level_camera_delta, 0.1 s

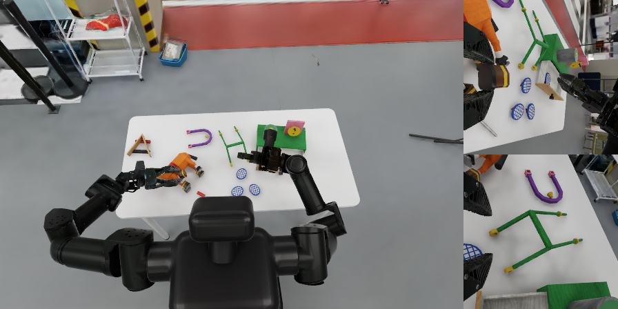R 67 1152 604, -41 79 46, 89 46 1, 52. L -232 1148 509, 89 35 28, 31 -1 -95, 35. Camera 1280, 0 88 47, 100 0 0

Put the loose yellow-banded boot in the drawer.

R495496496499499505501 L520497510501503496465
